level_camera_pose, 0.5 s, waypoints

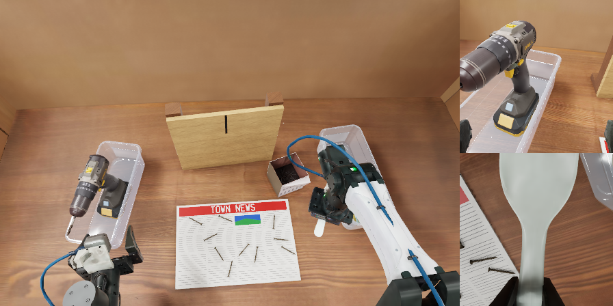R 241 800 239, 1 100 -1, 94 -1 -34, 16. L -288 725 171, -20 24 95, 98 -2 21, 95. Camera 933, -1 88 47, 100 1 0
R560700310501600499594499466016 L428681293480524595598498521095

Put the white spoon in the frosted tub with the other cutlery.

R589697325500600499600500509000 L428681293480525595598498521095
